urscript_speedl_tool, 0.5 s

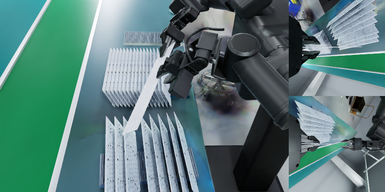R 79 599 897, -37 31 -88, -82 -56 15, 3. L 66 562 710, -46 77 44, -81 -57 15, 23. Camera 983, 0 67 74, 100 0 0

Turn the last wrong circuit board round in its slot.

speedl(in_tool([0.000, -0.002, 0.001, 0.01, 0.00, -0.03]), a=5) # right
rq_move(255) # right
speedl(in_tool([0.000, 0.000, 0.000, 0.00, 0.00, 0.00]), a=5) # left
rq_move(199) # left
